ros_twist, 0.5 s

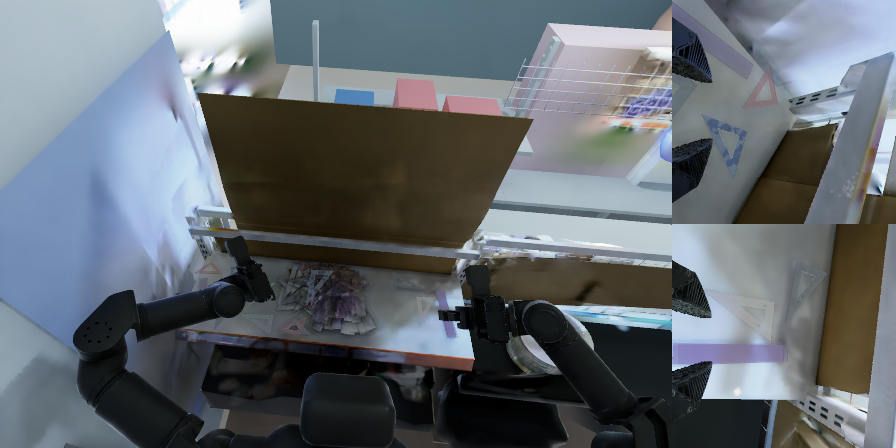R 437 -302 104, 49 9 -86, 17 -98 0, 42. L 504 373 74, 46 55 -70, 67 -73 -13, 54. Camera -62 17 1029, 65 4 -76, 10 -100 3

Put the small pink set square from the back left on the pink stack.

right_twist: {linear: {x: 0.000, y: 0.000, z: 0.000}, angular: {x: 0.00, y: 0.00, z: 0.00}}
right_gripper: {position: 0.043}
left_twist: {linear: {x: 0.081, y: 0.146, z: -0.024}, angular: {x: 0.12, y: -0.35, z: 0.91}}
left_gripper: {position: 0.053}
